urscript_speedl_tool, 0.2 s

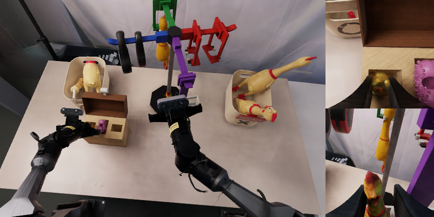R 41 554 313, -13 33 93, 98 -11 18, 31. L -303 758 292, 6 82 57, 100 0 -10, 20. Camera 902, 2 90 44, 100 -2 0

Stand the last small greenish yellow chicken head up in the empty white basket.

speedl(in_tool([-0.045, -0.009, -0.106, 0.05, -0.04, 0.03]), a=5) # right
rq_move(175) # right
speedl(in_tool([0.000, 0.000, 0.000, 0.00, 0.00, 0.00]), a=5) # left
rq_move(254) # left
